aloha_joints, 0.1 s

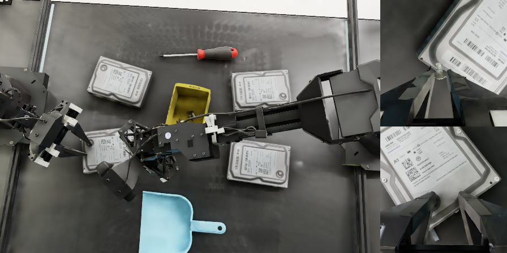R joints -24 -16 83 0 -21 0, 95 -255 44, 28 63 -72, 92 -40 0, 21. L joints 11 39 -17 1 45 -42, 106 -113 45, 7 -36 -93, -63 -74 24, 10. Camera 175 22 774, -20 -3 -98, -7 100 -1
[0.188, 0.688, -0.291, 0.009, 0.791, -0.724, 0.15, -0.419, -0.287, 1.450, -0.004, -0.360, 0.008, 0.31]

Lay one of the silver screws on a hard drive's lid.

[0.193, 0.684, -0.294, 0.009, 0.789, -0.721, 0.00, -0.419, -0.287, 1.450, -0.004, -0.360, 0.008, 0.30]
